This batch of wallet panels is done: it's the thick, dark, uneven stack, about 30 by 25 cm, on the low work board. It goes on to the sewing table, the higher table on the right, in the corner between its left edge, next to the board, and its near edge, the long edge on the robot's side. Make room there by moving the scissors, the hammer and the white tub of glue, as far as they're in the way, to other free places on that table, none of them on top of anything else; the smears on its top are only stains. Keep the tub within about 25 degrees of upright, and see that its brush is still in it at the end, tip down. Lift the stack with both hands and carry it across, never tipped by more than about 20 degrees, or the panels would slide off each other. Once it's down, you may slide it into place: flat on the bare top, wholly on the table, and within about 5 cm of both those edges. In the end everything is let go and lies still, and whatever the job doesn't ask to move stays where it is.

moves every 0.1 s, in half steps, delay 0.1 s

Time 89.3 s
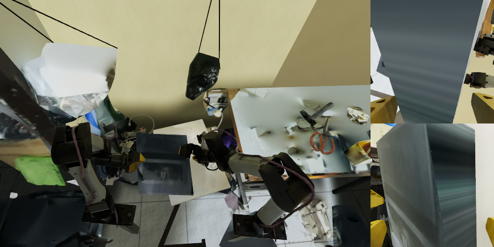C557 R508717350427561531565576506095 L457725343593537504537407504068

R502504499 L500498496500500496495
L501498497500500496495
L502496499500500496495
L501496497498498496495
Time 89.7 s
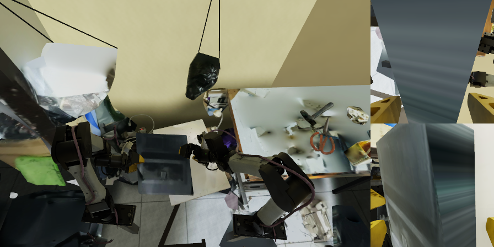C557 R508718350427561531565576506095 L456726342593537504537407503060

L502496499498498496495
L501496497498498496495
L502496499498498496495
L502496499498498496495
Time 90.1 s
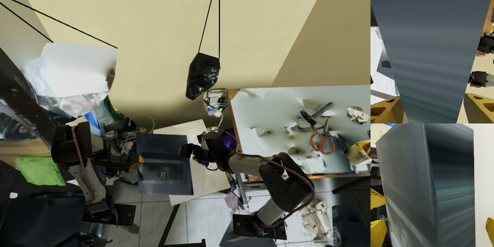C557 R508718350427561531565575505095 L456726342593537504537407503054

L501496497498498496495
L499498498498500496495
L499498498499500498495
L499500498499500498495
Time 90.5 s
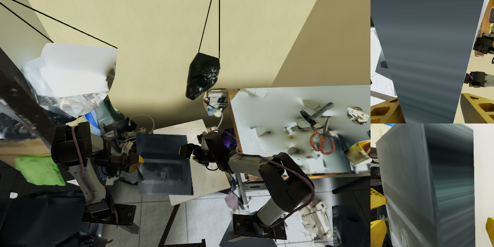C557 R508718350427561531565575505095 L457725342593536504536407503048

L499500498497500499495
L499500498497500499495
L499500498497500499495
L501500497497500499495
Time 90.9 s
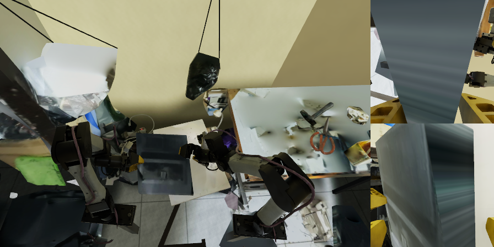C557 R508718350427561531565575505095 L456725342593536504536407503044

L501500497497500499508
R498502501
R496504500
R494506501
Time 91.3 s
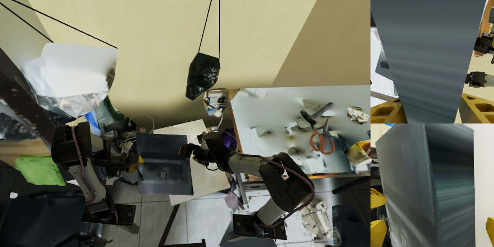C557 R508718350427561531565575505095 L456725342593536504536407503043

R491508500
R489508500
R488506503503498501500
R486504502 L499502498498500496500
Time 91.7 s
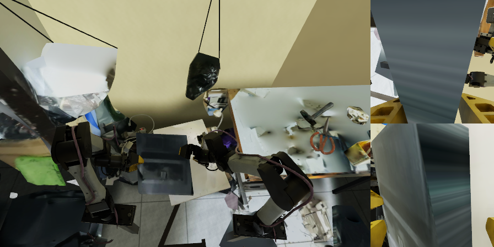C557 R508719350428562531566575505095 L456725342593536504536407503043

R485504500 L501506497499500494500
R487506500 L500510496502502490500
R488506497 L500514496503502488500
R490506498 L500518496505504487500
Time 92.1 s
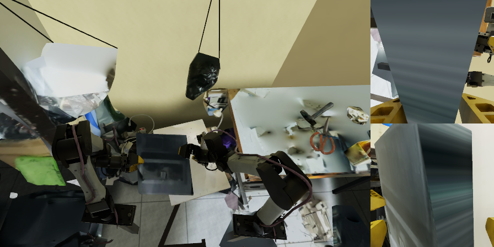C557 R507719351427561532565575506094 L456726342595532505532405503044

R489506496 L499520494507504486500
R489506496 L499516494507504490500
R489506496 L499516494507506492500
R489506496 L499516494508506494500
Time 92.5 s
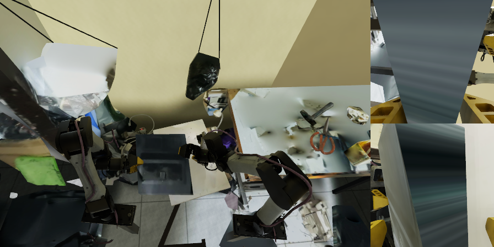C557 R507719351427560532565575506094 L456728342597523506523403502044

R489506496 L499518494508506494500
R492506497 L499518494508506494500
R494506496 L499516494508508499500
R497506497 L499514492506508499500
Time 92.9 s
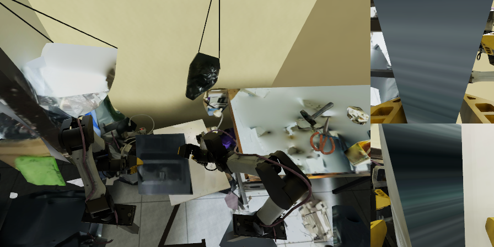C557 R507719351427560532565576507094 L456729342598517506517401500044

R497506497 L499512492506508504500
R497506497 L501512493506506504500
R497506497 L501510493506506504500
R497506497 L501510493504506505500
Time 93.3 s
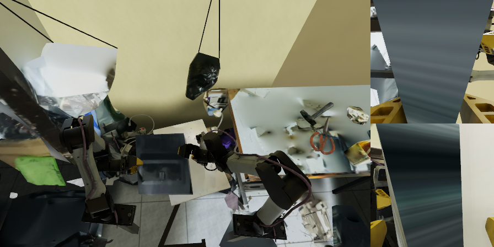C557 R507719351427560532565576507094 L456729342599516506516401500044

R497506497 L499510492504506505500
R498506496 L499512494504506505500
R500506496 L499512494504506505500
R500506496 L499512494504506505500
R501506497 L499512494504506505500
R501506497 L499512494504506505500
R501506497 L499512494504506505500
R503506497 L499512494504506505500
R502506495 L499512494504506505500
R502506495 L499512494504506505500
R503506497 L499510494504506505500
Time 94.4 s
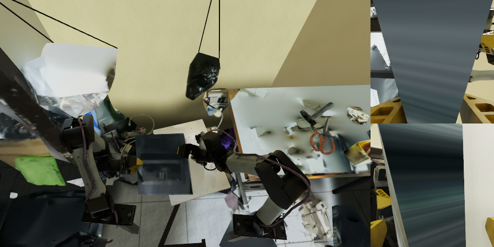C557 R506719351427560532565576507094 L456729342599516506516401500044

R503506497 L499508494504504505500
R503506497 L500508496504504505500
R503506497 L499508494504504505500
R498506495 L499508494504504505500
R491506495 L499508494504504505500
R481504493 L499508494504504505500
R475504494 L499508494504504505500
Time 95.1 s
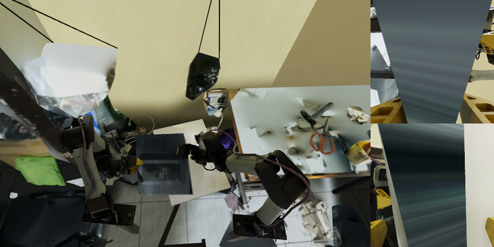C557 R505719351427560532565575508094 L456729342599516506516401499044

R473502493 L500508496504504505500
R471500494494502501500 L500506496503504503500
R468492497495502504500 L500506496502504504500
R466482502499500507500 L502506495
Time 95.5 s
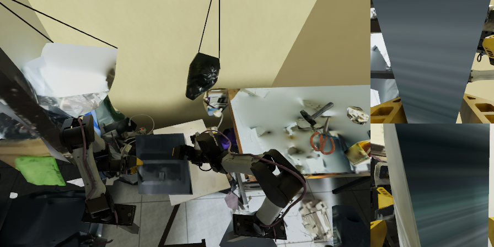C557 R500719350427560531565575509094 L456730342599516506516401499044

R467476504500498511500 L502504495
R466470507503496512500 L502504495
R465468505504496514500 L502504495
R465466505507494515500 L502504495
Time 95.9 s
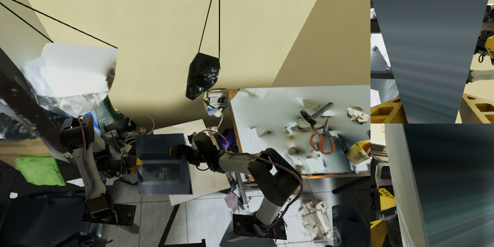C557 R497719351427561530565575507094 L456730342598516506516401498044

R467460504507494516500 L502496495
R467456504510492517500 L505488496500504504500
R466446507511492519500 L505474498496502506500
R465438509514492520500 L506462499494502507500
